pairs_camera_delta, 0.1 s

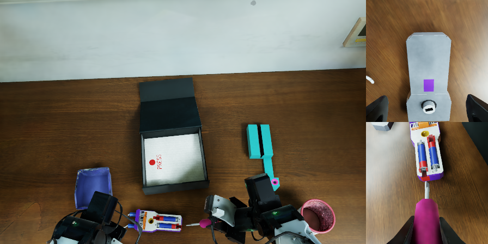R 77 274 817, -71 29 64, 19 -79 58, 21. L -201 340 819, 1 48 88, -45 79 -43, 66. Camera 941, -1 -47 -88

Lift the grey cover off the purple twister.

R: position x=-3 y=-3 z=-4 rotation rx=+0.5 ry=-1.0 rz=+0.2 grip=-14 | L: position x=+0 y=+0 z=+0 rotation rx=+0.0 ry=+0.0 rz=-0.1 grip=+1
